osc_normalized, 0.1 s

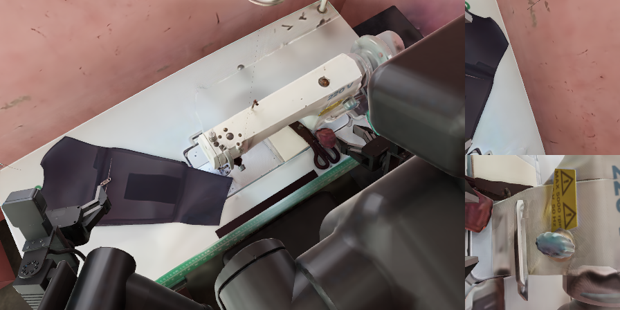R 194 -204 58, 86 10 -50, 5 -99 -12, 58. L 361 440 273, 77 -28 -57, -36 -93 -2, 107. Camera 83 240 939, 25 -15 -96, -53 -85 0

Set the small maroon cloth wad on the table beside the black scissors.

[0.024, 0.060, 0.007, 0.067, 0.050, -0.102, -0.38, 0.000, 0.000, 0.000, 0.000, 0.000, 0.000, -1.00]
